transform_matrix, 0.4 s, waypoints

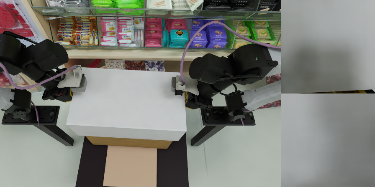R -12 -190 670, -7 44 -89, 99 -8 -11, 0. L 10 188 669, -11 -43 -89, -99 3 10, 0. Camera -276 -25 1260, 45 -2 -89, 0 -100 2
right matrix: 0.118 0.991 -0.069 -0.012 0.894 -0.076 0.441 -0.190 0.432 -0.114 -0.895 0.670; gripper: 0.000
left matrix: 0.017 -0.994 -0.106 0.010 -0.900 0.030 -0.434 0.188 0.435 0.103 -0.895 0.669; gripper: 0.000

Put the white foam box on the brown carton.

right matrix: 0.112 0.989 -0.098 -0.016 0.871 -0.050 0.488 -0.192 0.478 -0.140 -0.867 0.670
left matrix: 0.010 -0.989 -0.147 0.004 -0.877 0.062 -0.476 0.188 0.480 0.134 -0.867 0.671
